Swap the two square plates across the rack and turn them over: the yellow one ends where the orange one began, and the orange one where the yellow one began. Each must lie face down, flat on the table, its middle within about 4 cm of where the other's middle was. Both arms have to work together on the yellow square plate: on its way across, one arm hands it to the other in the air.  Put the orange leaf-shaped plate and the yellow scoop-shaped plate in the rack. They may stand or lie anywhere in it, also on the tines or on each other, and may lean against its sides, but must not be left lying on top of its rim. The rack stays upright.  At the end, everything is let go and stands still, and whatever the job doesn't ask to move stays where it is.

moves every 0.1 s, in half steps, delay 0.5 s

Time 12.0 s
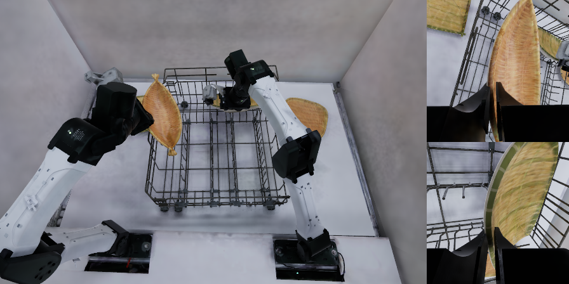C560 R520680389474593525493472596007 L452641354500555583590463525007

R499496501
R500496500
R499494501
R500496500500500500528
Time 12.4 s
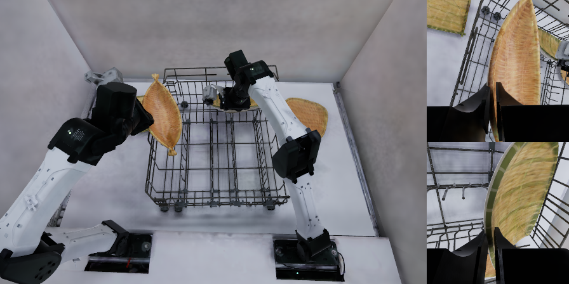C560 R520681389474593526493472596007 L452641354500555583590463525007

R500496500500500500528
R498492507504500502524
R495492510504500502500
R500476500511502503500 L497500500
R502458493517504504500 L496500501500498500495
R512438475522514512500 L513508502500500503495
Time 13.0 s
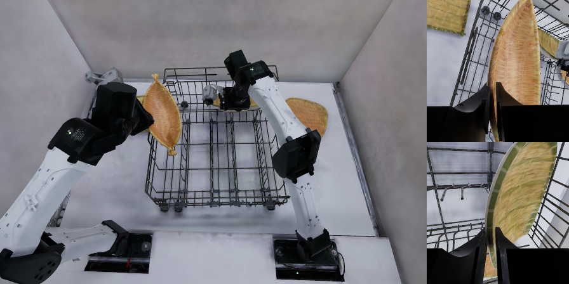C560 R519680390473593527493470595032 L452641354500555583590463525007

R518404467530522524500 L528514501498502507495
R539402469529544544500 L566534501497508514495
R556412481527562559500 L605552501492514521495
R573444490517574569500 L633568500489518526495
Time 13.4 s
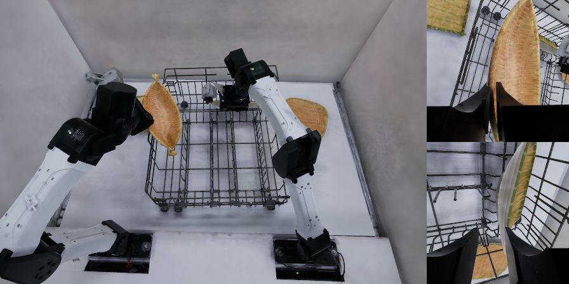C560 R519680391473592529493468594034 L452641354500555583590463525007

R588474501508580577500 L640572502489518529495
R586490502502580579500 L636570500493514531495
R579494500501578584500 L630568497496512534495
R575492499501576586500 L626568495498510537494
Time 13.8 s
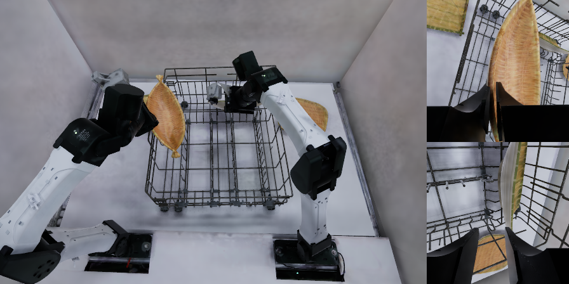C560 R525668383467583545510456589034 L459644353501556583593468521007

R574490500502574588500 L625570494498510540495
R575498499501572589500 L619568494498508540495
R574504500499572591500 L616566493500506538495
R572514499496570590500 L591554495502504531495
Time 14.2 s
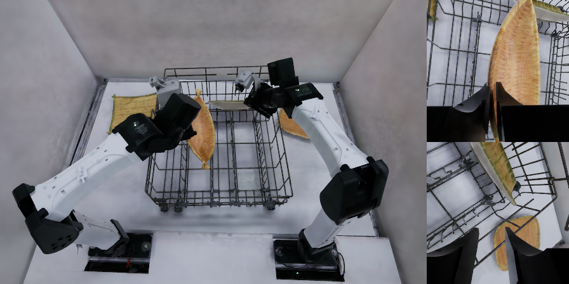C560 R542666382465571562557463574034 L484655352504562578598483509007

R572518499495570592500 L565542494505502526495
R571526497495570592500 L523524495503498519495
R570530496495572589500 L499506499505496514495
R567538496495572589500 L486500499505496512495
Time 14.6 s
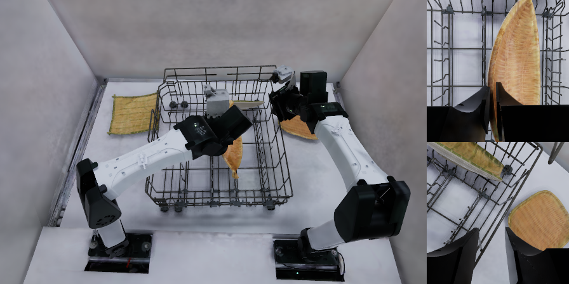C560 R556667380468559574586486549034 L505664352502564577600497501007

R565542497495572586500 L483502499505496512495
R565548497497572585500 L485506498504496510495
R564554498498572583500 L485508498504496510495
R562560500501572584500 L485508498502496511495
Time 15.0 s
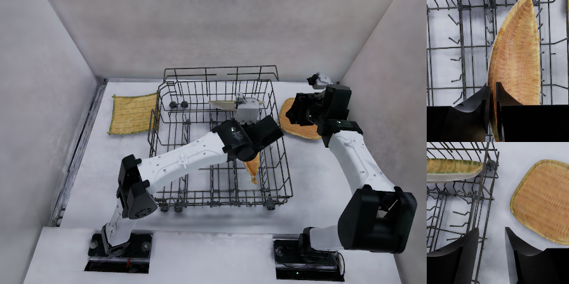C560 R572674379478551583596528508034 L519671351500564577600504497007

R562568503504574581500 L486508497502498511495
R562574503508572582500 L490508495501498510495
R564574504514570580500 L496508496
R562576497518564576500 L499508499
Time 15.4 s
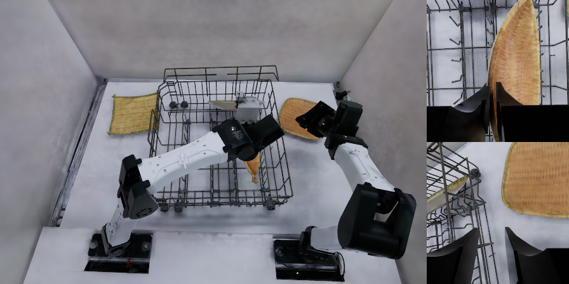C560 R582682376490549587575561475034 L519670352499564577600504498007

R563576491518560570500 L501506501
R549576482512546554500
R538574476505536541500
R525542485505522526500 L501496501
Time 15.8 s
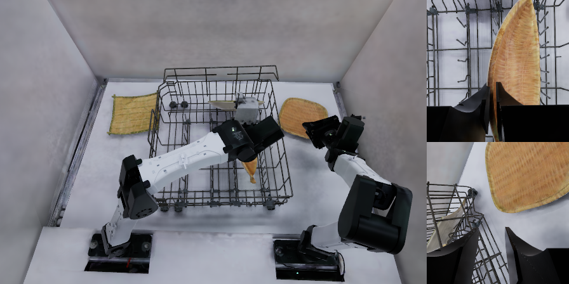C560 R590694375501548588537581455034 L517670351496562578600508499007

R516520491505514514500 L501496501
R510504496504510507500
R506506495503506506500
R505514490498506507500
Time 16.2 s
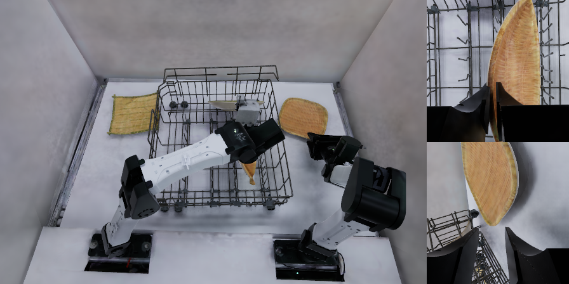C560 R596709371509548587501587451034 L517672351495563578600510499007

R505516490497506506500
R505516490497504506500
R503516492496504504500
R503512494
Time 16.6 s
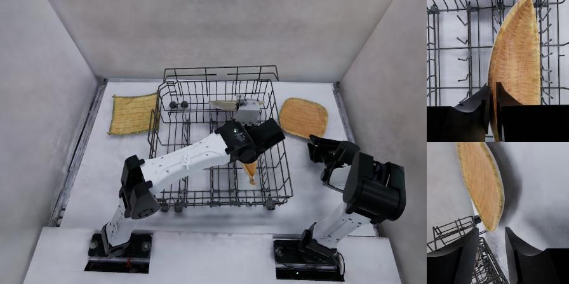C560 R598709371511546588496589454034 L517671351495563578600509499007

R500506497
hold
hold
R501504507501498499500 L501516499501500504495
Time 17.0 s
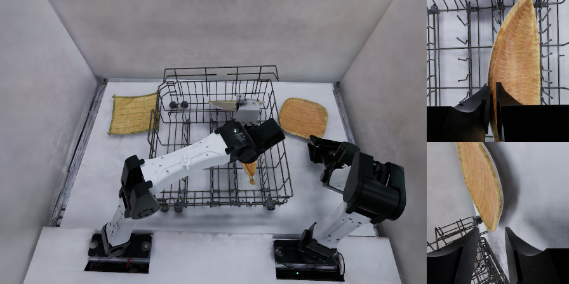C560 R598710370512547588493588454034 L517671351495563578600509499007

R504506516 L504532499501498510495
R509510527 L509552498502498517495
R515508540 L516572494500500524495
R519498553507496496500 L527574491499502523495
R519492559509498495500 L534564493501502518495
R513492556509498495500 L531558496501500513495
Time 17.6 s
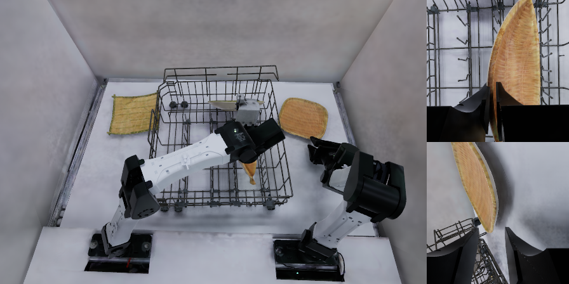C560 R599712370512548587492588453034 L517671351495562578600509499007

R509494551509498495500 L523558498504500510495
R505498547507496496500 L506558495501500513495
R501502540503496497500 L496556493501500513495
R496502528 L493544493501500510495
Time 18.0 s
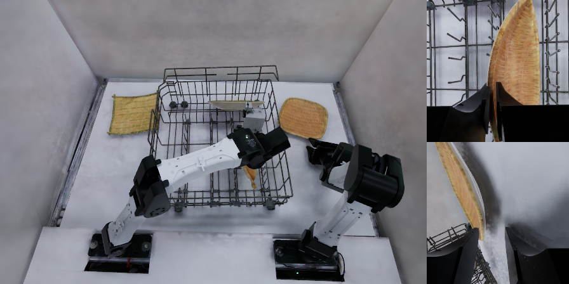C560 R600717373511551586490586450034 L520682351489562578598518499007

R494504520 L492534491500502508495
R491504514 L493524493501502507495
R492504512 L496518493501502507495
R492504512 L496514493501502507495
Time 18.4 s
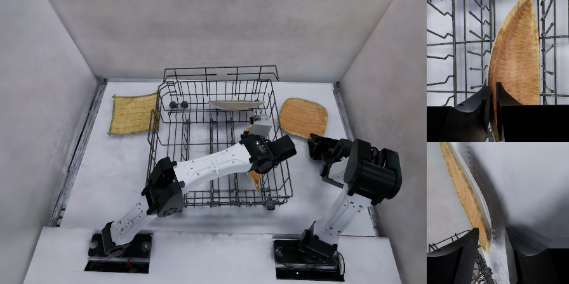C560 R603718379512547587491588454033 L525690352487562578598522499007

R492504512 L493512493501502507495
R493504510 L495512494500502506495
R496504504 L495510494
R497504500
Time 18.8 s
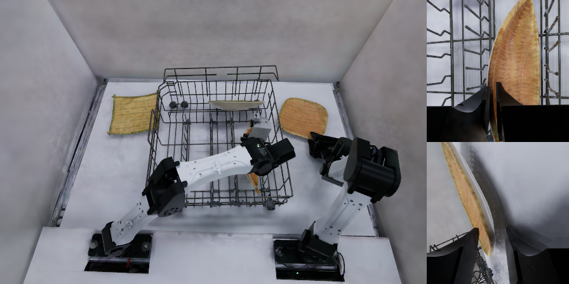C560 R603718380512547588491588454033 L524693351486562577597523500007

hold
R499504499
R499504499
R499502499
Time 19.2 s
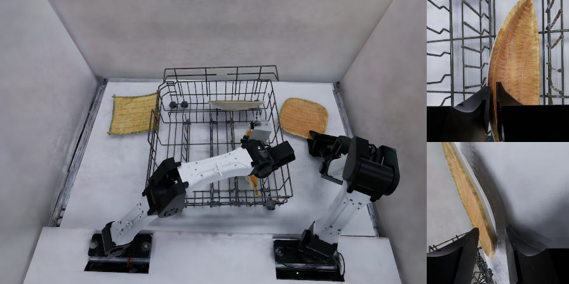C560 R602718382512547588491588454033 L524694351485561578597525499007

R497502497
R500502497
R499502496
R499504496
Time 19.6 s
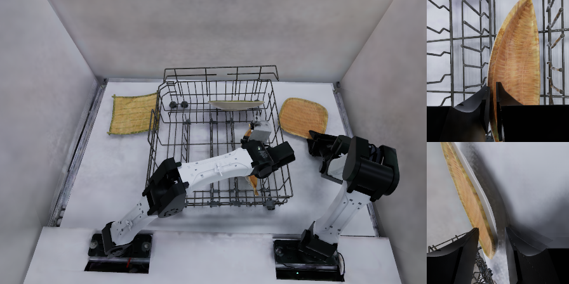C560 R602718382511547588492588454033 L524694351485561578597525499007

R497504497
R499504496500500500466 L493500498500500503514
R499502496500500500466 L489500497498498504514
R499500499501500501479 L488492484497498506512
R496506496498500504493 L490480471496496504500
R497470500501500504493 L495468456
R497436506505500506494 L504456445
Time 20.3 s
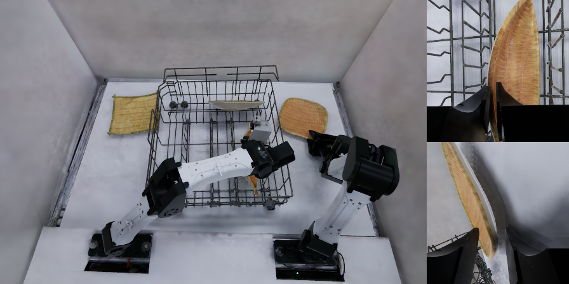C560 R602718382511548587492588453021 L524694351485561578597525499007

R496396501501500507494 L502448443496496496500
R496360501501500507494 L497446446496496493500
R501316513510500502494 L454438471492488491500
R507276529524500497494 L415426494489480488500
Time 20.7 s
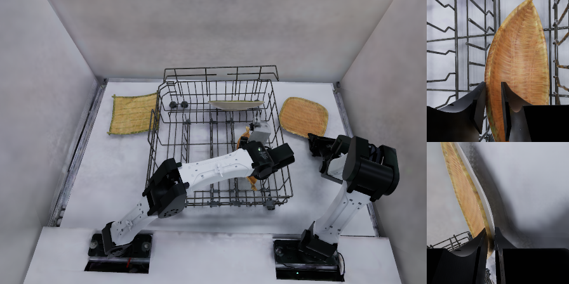C560 R602718382511547587494588453007 L522693349482560578596529500019

R513272540537500490494 L376404513490472480500
R512286543542498489493 L353390527488466473500
R510340534537498490494 L343398536487462468500
R509380530533498491494 L348416536486460467500
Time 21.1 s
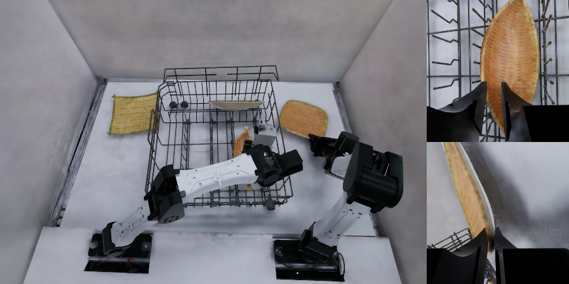C560 R600710378509557581489582444007 L524686341484560578596526499019

R506404524530498494494 L359442532486460464500
R505404526531498493494 L367458530485462463500
R507398529534498493494 L371468534490460457500
R507396531536498492494 L379466540496458449500
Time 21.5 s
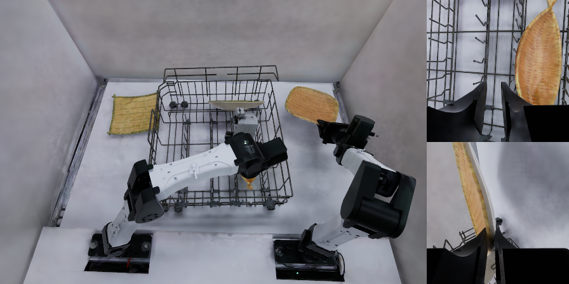C560 R602689381511551585492586449007 L504670345480562576598517512019

R509394533537498490494 L388470549505458441500
R509392533537498490494 L396472558511458435500
R509394533537498490494 L402484568521460432500
R507404529536498492494 L409488578528460428500
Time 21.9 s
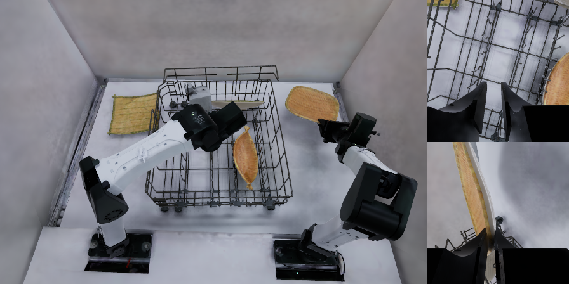C560 R602690380511554583491584447007 L480659352473567570594504533019

R506424524530498494494 L416502583537464425500
R502454517521500497494 L423504590547468424500
R502480511513500499494 L431518588555476424500
R501494507506500500494 L440522588562480426500
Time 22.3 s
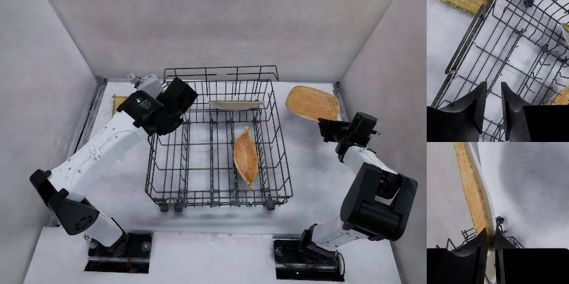C560 R602686381511552585492586449007 L456654360471568567581481555019

R504502502 L451532583568488429500
R501508501 L460534580571492432500
R500510500 L470536574570500441500
R500512500 L479532568570502446500
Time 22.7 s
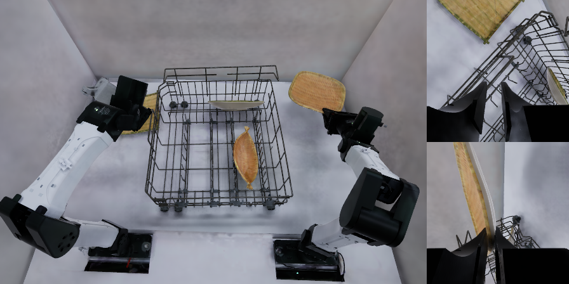C560 R602677384512541591495591460007 L435661367471565570556452567019

R501512499 L489524565568508453500
R501512499 L493526561564510457500
R501512499 L496528555558512463500
R500512500 L498524548558514466500
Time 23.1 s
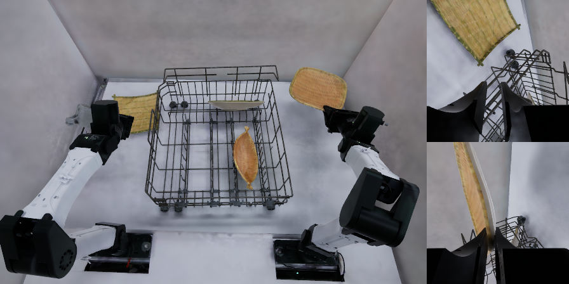C560 R602675385511538592495592462007 L423675372475558578534430563019

R501512499 L501526543554514470500
R501512499 L500532535548514472500
R501510499 L500550524531512474500
R500510500 L501564516518510478500
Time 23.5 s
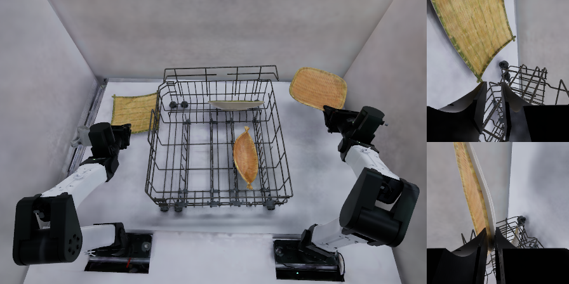C560 R602675385511538592495592462007 L416694376480545587514414548019

R500506500 L507528513518510484500
R501504499 L511494515519510488500
L514470515517512492500
L512474513514510492500
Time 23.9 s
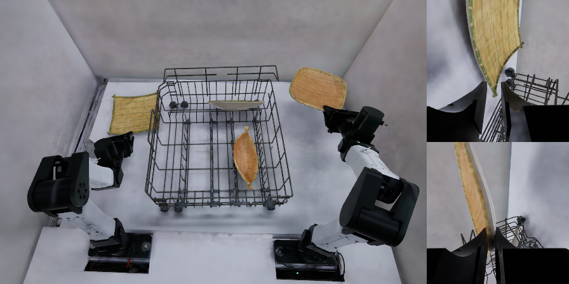C560 R602676385511539592495592462007 L413712378484540590503409541019

L512480510512512492500
L511480509510510493500
L512486508509510495500
L511492506504508496500
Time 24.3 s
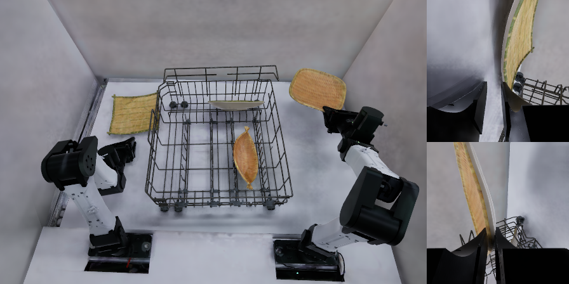C560 R602676385511539591495592461007 L412718379485539591499408539019

L510498505503506497500
L504502502
L500500503
L497500503
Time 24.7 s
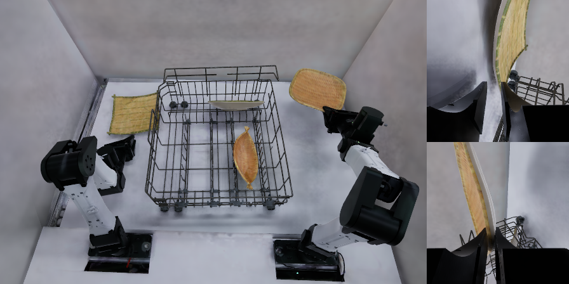C560 R602677385511539591495592461007 L413715379487535593499406535019

L496498504
L498498504
L497498503
hold
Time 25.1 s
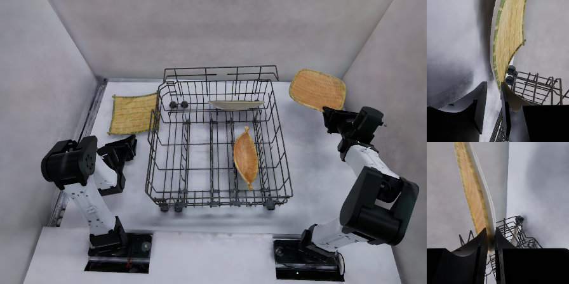C560 R602677385511540591495592461007 L414715379491535593498406535019

hold
hold
R501512472484508501494 L498504507500500500509
R502526443469516502494 L498506510500500500509
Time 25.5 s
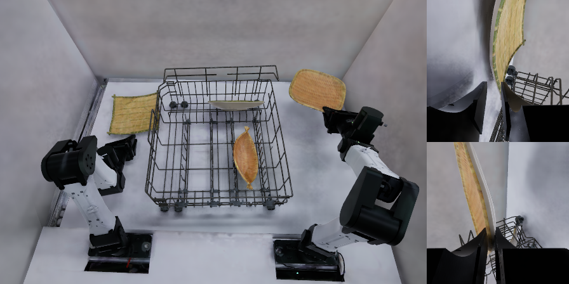C560 R602677385511540591494592461007 L414715380491534594498406534019

R483506404460512498494 L496512520497502500507
R464474378461502493494 L496518522
R435434364475476490494 L495522529
R414418362485454492494 L495532529493502498500
R400428380496432496494 L497532527492502500500
R391438396504418499494 L499528525492502500500
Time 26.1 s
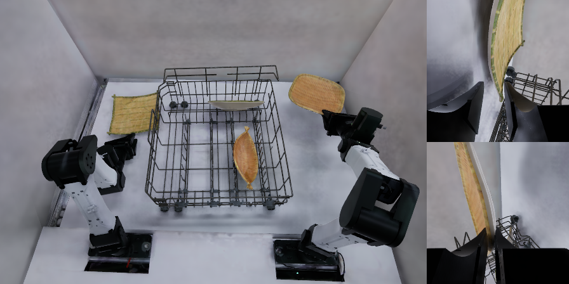C560 R602680380514550586491587451007 L414715381491534594498406534028

R379460419510408502494 L502520523493502498500
R371472431513404505494 L502518523493502498500
R365480448515404508494 L503518519493502498500
R363480458519408509494 L504516516493502498500
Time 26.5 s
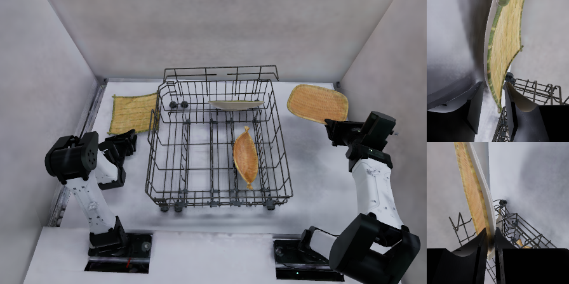C560 R595666361508553584503584446007 L412717387490532594498405532028

R357488477519414509494 L505518506493502498500
R348498488516420512494 L506516500493502498500
R340508503512432513494 L507516496494502500500
R341514513512446513494 L507516496494502500500
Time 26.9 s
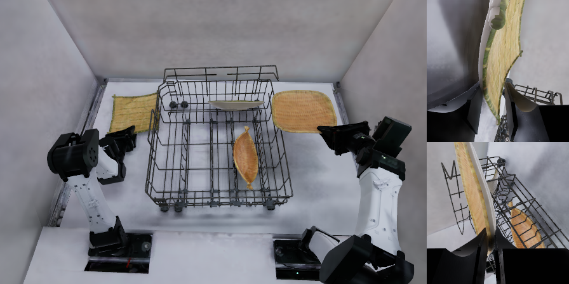C560 R583661353480550584520586453007 L411717392490532594498405532028

R338528522506464516494 L507514496494502500500
R339544526498482518494 L506514497494502500500
R351552534492506515494 L506512497
R368552540491524514494 L503510497
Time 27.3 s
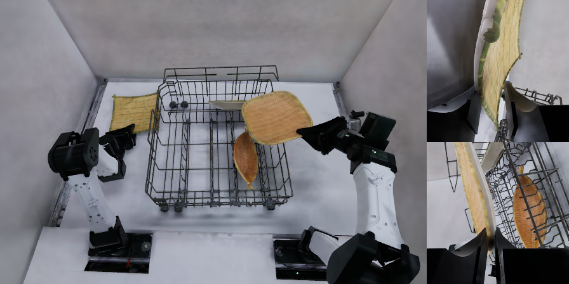C560 R561660352447543573535590473007 L411717393490532594498405532028

R386548542491538511494 L503508497
R401546543491546511494 L503508497
R416544539493548510494 L503510497
R428542534495548510494 L503508497
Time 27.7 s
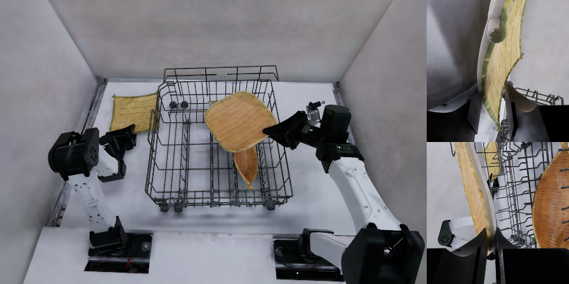C560 R534665354431538562536592484007 L411718393490533594498406533028

R440540520495538507494 L503508497
R444538508497526506494 L503508497
R469526507497518506494 L503508497
R488514508500514506494 L503508497
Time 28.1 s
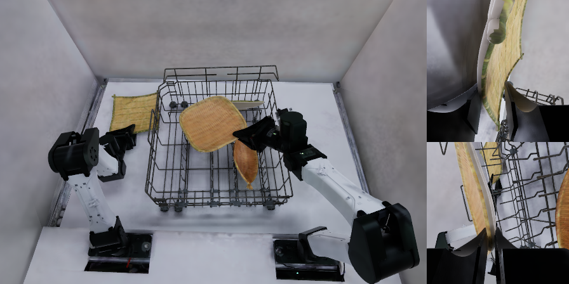C560 R514672357438540567532591476007 L411718394490533594498406533028

R504504510501512504494 L502508496
R505500509504510504494 L502508496
R503500506504508504494 L502508496
R501500504503506506494 L502508496
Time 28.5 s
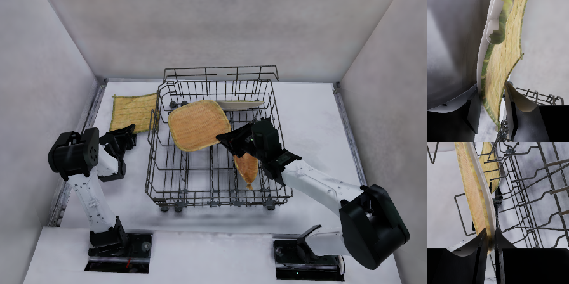C560 R503678357444542571530590470007 L411718394490533594498406533028

R503502503501504504494 L502508496
R503504500 L503508497
R501506499 L502508496
R499504499 L502506496
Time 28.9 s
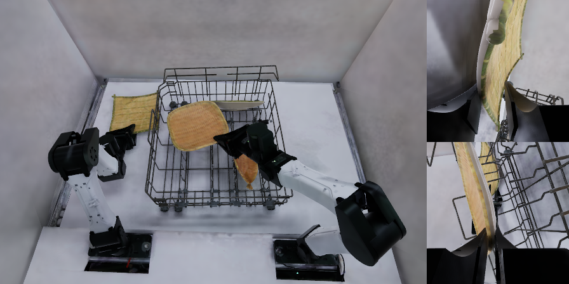C560 R503678358446542573528591469007 L411718394490533594498406533028

L502506496
L502508496
L502506496
R506508492496516496494 L502506496497500500472
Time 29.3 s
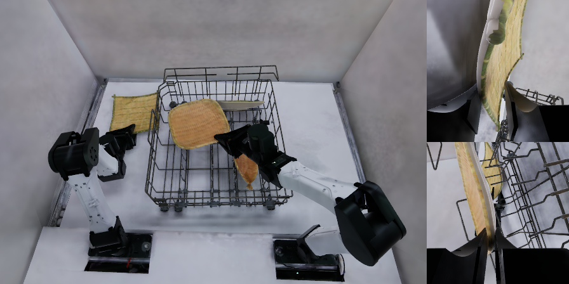C560 R503678358447540575526591469007 L411718394490533594498406533028

R513510485490532493494 L503506497497500500472
R507504469490536493494 L501490501504500499483
R503494459492534494494 L501482504508498500491
R500480459499526499494 L500478500511498500491
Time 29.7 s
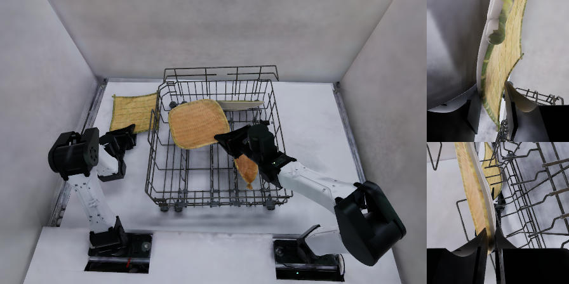C560 R503679358447540575526591469007 L411718394490533594498406533028

R499476466503520503494 L500470497517498501491
R504496480503514503494 L502474496514498501491
R507518490501508501494 L500480497511498500491
R514538495500506497494 L500482500508498500492
